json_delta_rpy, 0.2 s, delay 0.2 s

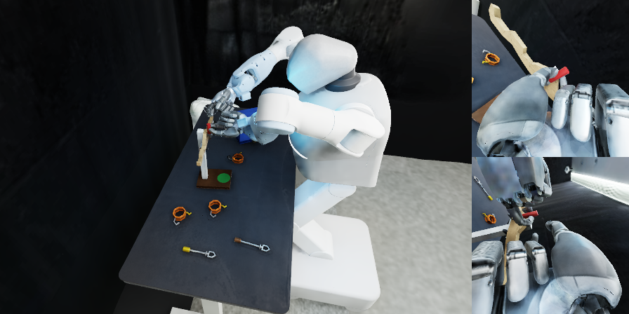R 491 -49 332, 3 100 1, -55 0 84, 32, tips -54 -73 198, -50 -110 198, -27 -76 98, -7 -80 92, 11 -87 83. L 502 40 306, 93 36 9, 36 -93 6, 12, tips -43 86 193, -44 107 193, -22 76 100, -3 78 94, 16 85 83. Camera 309 932 973, 7 -74 -67, -100 -10 0

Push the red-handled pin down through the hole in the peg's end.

{"right": {"grip": 0.35}, "left": {"position": {"x": 0.1, "y": 0.1, "z": -0.2}, "rotation": {"roll": 0.1, "pitch": 0.0, "yaw": 0.1}, "grip": 0.30, "thumb": {"thumb_x": -3.7, "thumb_y": -6.6, "thumb_z": 3.2}, "index": {"index_x": -1.9, "index_y": 5.0, "index_z": 2.2}}}
